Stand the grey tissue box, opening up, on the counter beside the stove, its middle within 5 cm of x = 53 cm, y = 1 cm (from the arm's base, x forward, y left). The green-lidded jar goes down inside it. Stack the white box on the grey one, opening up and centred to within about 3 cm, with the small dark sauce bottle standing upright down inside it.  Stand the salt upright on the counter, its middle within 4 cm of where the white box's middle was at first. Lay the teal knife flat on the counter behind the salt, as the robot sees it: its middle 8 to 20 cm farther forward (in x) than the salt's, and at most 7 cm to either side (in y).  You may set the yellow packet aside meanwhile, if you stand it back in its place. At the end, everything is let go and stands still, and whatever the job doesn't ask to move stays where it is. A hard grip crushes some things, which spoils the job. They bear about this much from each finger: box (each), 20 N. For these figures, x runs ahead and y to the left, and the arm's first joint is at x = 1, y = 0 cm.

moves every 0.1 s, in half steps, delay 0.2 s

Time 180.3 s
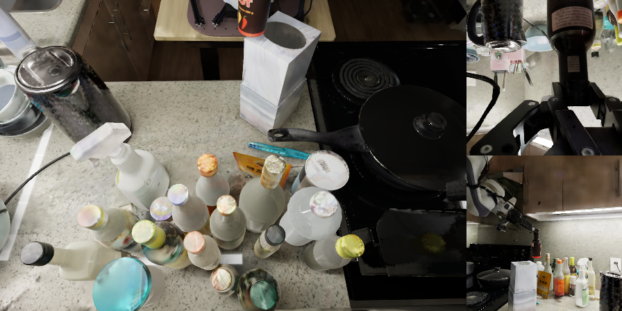C563 R515540355428551452554497416033e497483484

R562530524507484503490
R542524521506490501490
R531520515504492499490
R524516512504494499490
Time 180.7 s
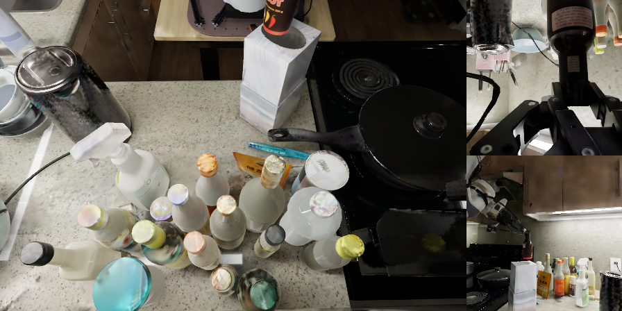C563 R524542357431550448560499420033e497483484

R520512510504494499490
R520512510504494499490
R520512510504494499490
R519510509504494499490
R514508505
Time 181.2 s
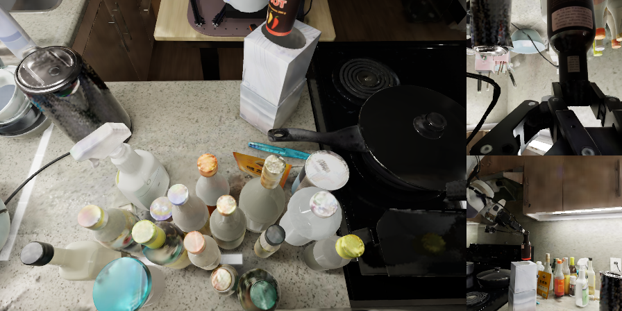C563 R525543358431550448560500420033e497483484

R507504503
hold
hold
hold
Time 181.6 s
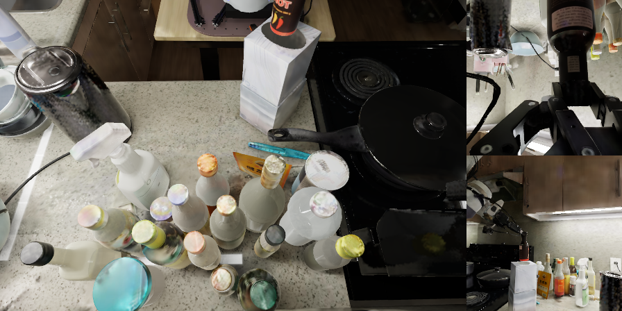C563 R526544359432551447561500421033e498483484

hold
hold
hold
R497500500
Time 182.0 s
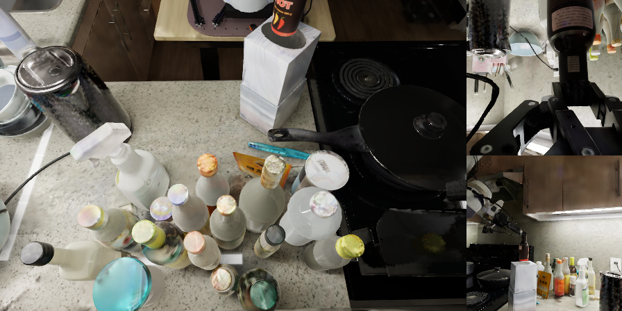C563 R527544359432551447562501421033e498483485

hold
hold
hold
hold
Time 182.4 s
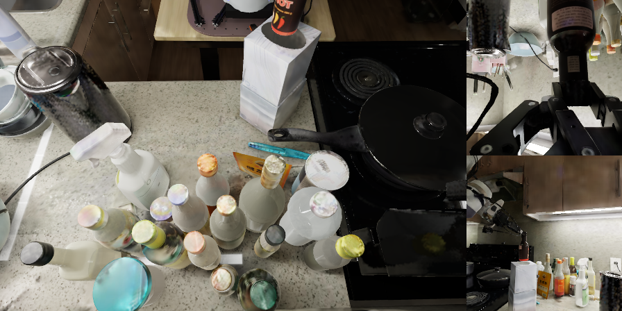C563 R527544359433552447562501422033e497483485

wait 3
R499510498
R499520498
R499536498
R499548498
R499564498
R499574496
R500584493494504499490
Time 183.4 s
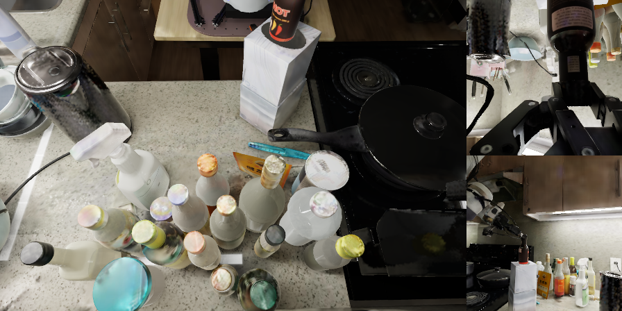C563 R526552360434554448563502423033e498483484

R500590490494504502490
R499590488492504503490
R499588488491504504490
R499578488491504504490
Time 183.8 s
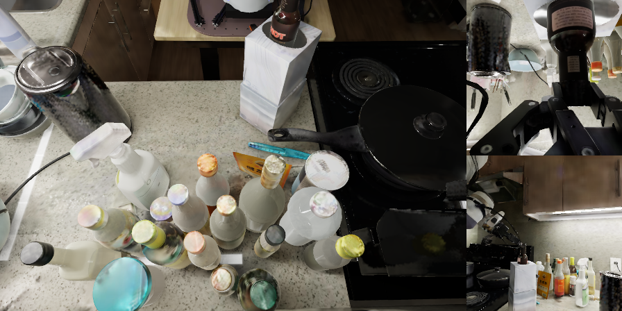C563 R527564360435555448563502423033e501482482

R498568487491504504490
R496552488491502504490
R495540486491502504490
R495528486492502503490
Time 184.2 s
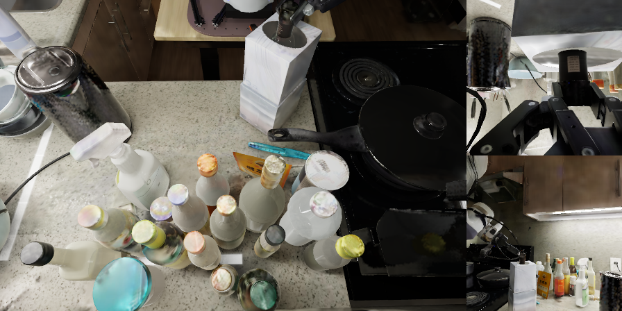C563 R527576360434555448563503422033e507481479

R496522488492502503490
R496512488491502501490
R495506489491502501490
R496506491491504501490
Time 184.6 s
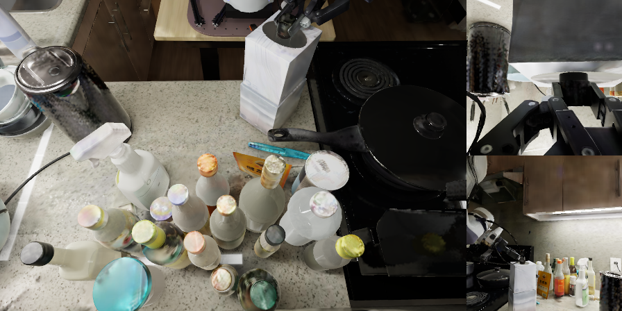C563 R527579360434554448563503422033e510481477

R496506491492502503490
R496506491494502502490
R496506491494502502490
R497506492494502502490
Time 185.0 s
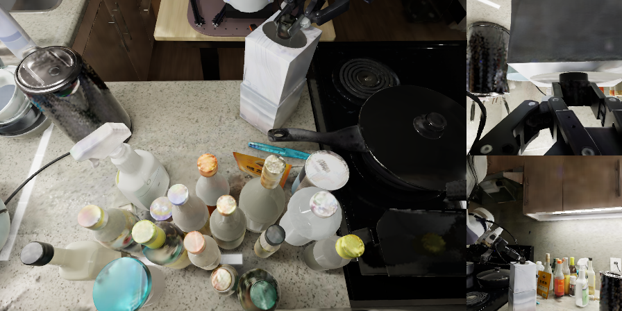C563 R527579360434554448563502422033e510481477

R496506495
R498506497
R497506500
R498506501
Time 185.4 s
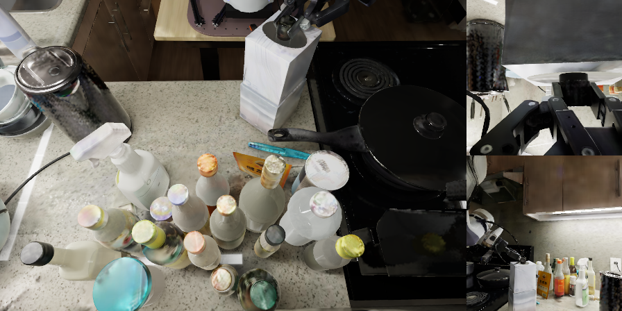C563 R526579359433552446563500422033e511481477

R498506501
R498504501500502500514
R500504500502502499512
R500504500502502499512
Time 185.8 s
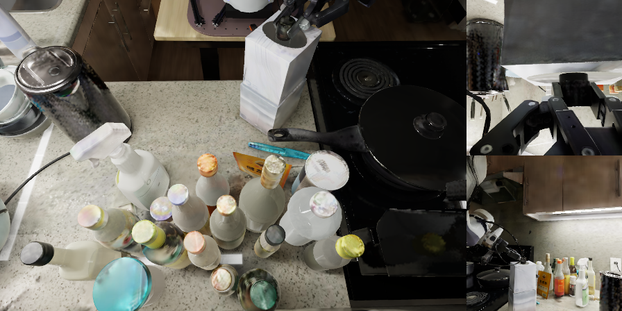C563 R526579359433552446562500422035e512481476

R501502502502502499507
R507476503
R514450505
R516432498503500498500
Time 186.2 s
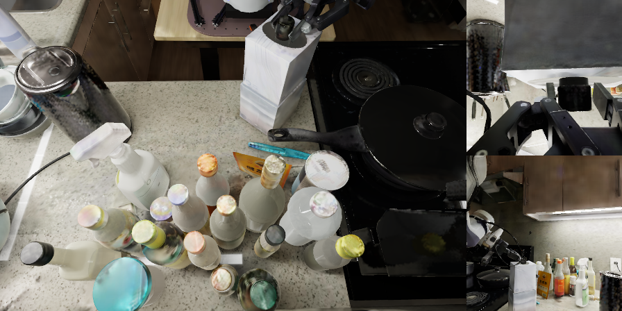C563 R526580358433551447562500422045e512481476

R515420494507498500500
R509420481524492495500
R501424470541488488500
R492430444555484480500
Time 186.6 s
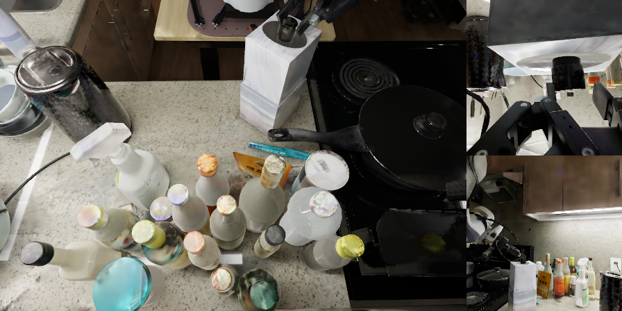C563 R529573356434553447562500422045e511481477

R486434419565480473500
R479448402569476472500
R477458393569472472500
R474486398555460480500
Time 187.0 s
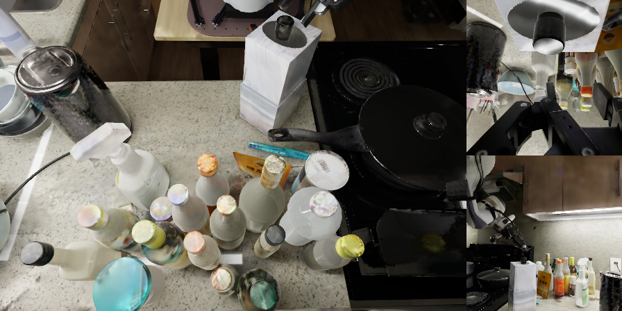C563 R526564347446575462568513428045e511482475

R473506404541448485500
R461540425525436490500
R449562446515428489500
R437580467511422487500
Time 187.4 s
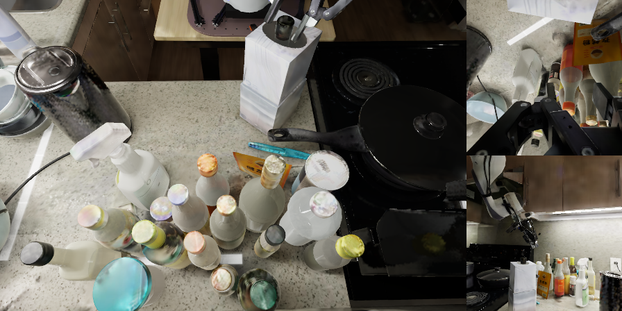C563 R518565332465589470586518452045e518483467

R436590482508422484500
R458568496505440486500
R467564499503444488500
R487546499503456490500
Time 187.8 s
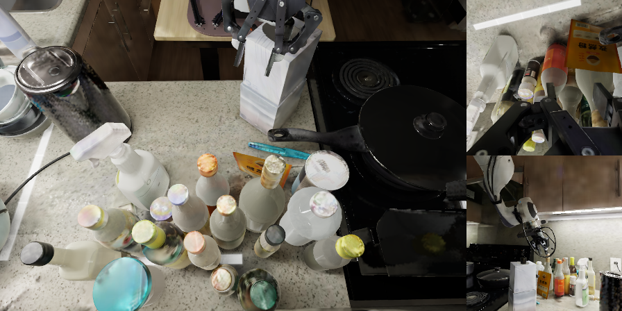C563 R507576327480591465597513480045e519484464

R485552496503452490500
R482546496503458493500
R479558498503450490500
R487552499503456493500
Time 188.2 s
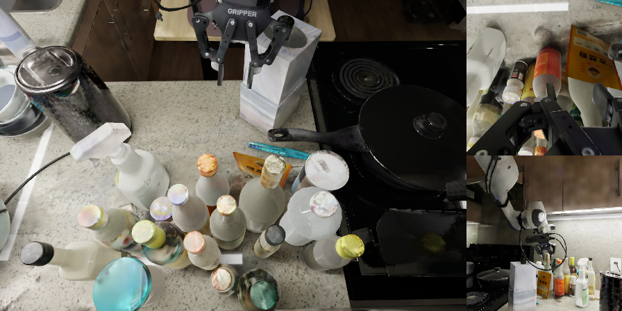C563 R502583327493592463600508499045e521485461

R487562499501448492500
R496550498500456493500
R503554500495444489500
R510556503489434485500
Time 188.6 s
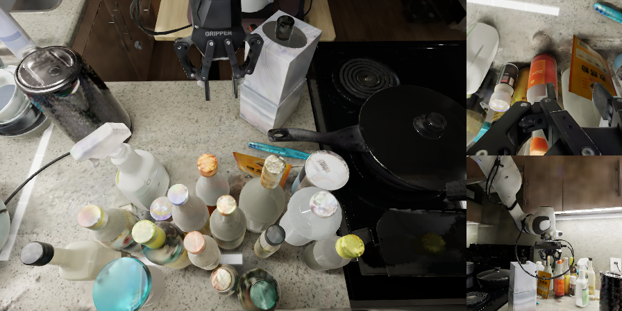C563 R497592328504593463598504519045e523487456

R518564512486424483500
R522568516483418480500
R530568521480414480500
R538566519478414479500
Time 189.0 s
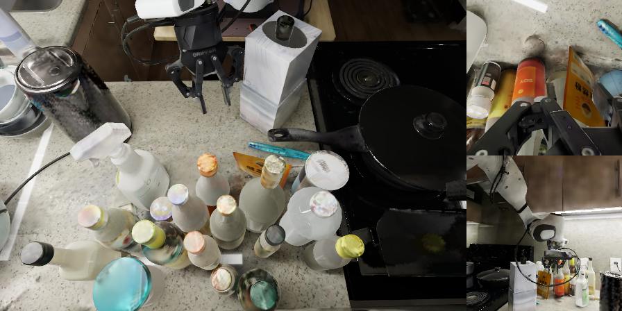C563 R495604331523590463586499551045e521490449

R548562515478416479500
R553560509476416478500
R568578502479416478500
R579598497482416478500
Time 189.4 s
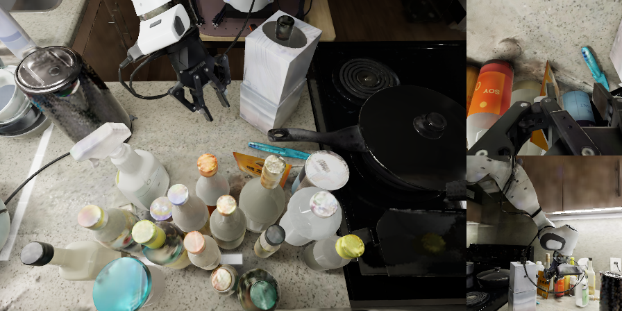C563 R497616337545584470560497580045e518495440

R588604488487424482500
R591600479489432485500
R583580472491446487500
R573558472491454487500
